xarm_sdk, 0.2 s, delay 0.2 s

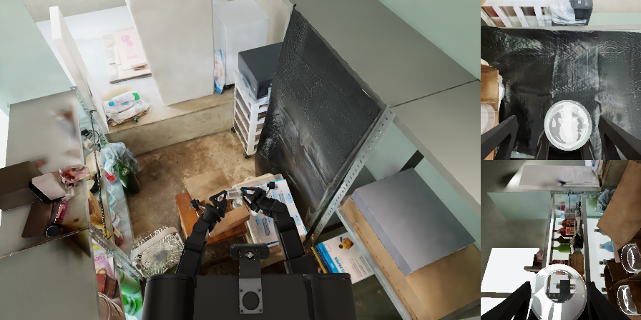R 459 -8 172, 53 85 0, 1 0 -100, 50. L 442 71 164, 84 -54 -1, 1 0 100, 74. Camera -110 39 1289, 55 -3 -84, -3 -100 2
right.set_servo_cartesian([458.6, -7.5, 172.0, -89.9, -0.3, -31.9])
right.set_gripper_position(421)
left.set_servo_cartesian([442.3, 71.0, 164.2, 90.8, 0.2, 57.6])
left.set_gripper_position(626)

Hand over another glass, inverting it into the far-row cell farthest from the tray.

right.set_servo_cartesian([458.3, -8.7, 171.2, -90.4, -0.5, -31.8])
right.set_gripper_position(329)
left.set_servo_cartesian([447.2, 59.7, 169.3, 90.5, -0.3, 57.5])
